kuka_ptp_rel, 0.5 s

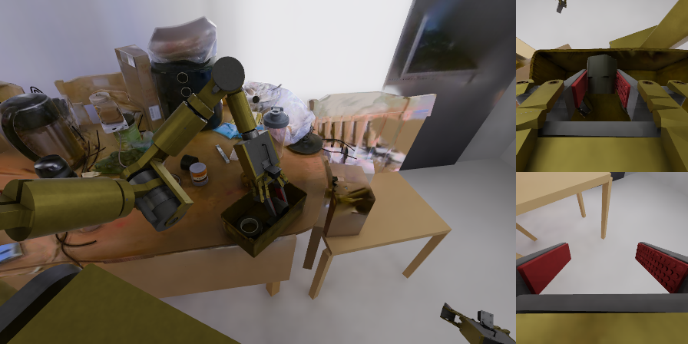R joints -102 91 -104 100 -21 -45 -159, 553 -435 -235, 72 -4 -69, -2 -100 4, 83. L joints -142 -93 119 -82 -58 115 56, 473 151 67, -18 -46 -87, -93 36 0, 38. Torso joints 54. Base. Head 24 42. Camera 53 23 578, 68 30 -66, 41 -91 0

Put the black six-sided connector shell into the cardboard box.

L: PTP_REL {A1 1.95, A2 0.31, A3 0.54, A4 -0.17, A5 0.96, A6 -1.26, A7 1.12}
L: GRIP(31.4)
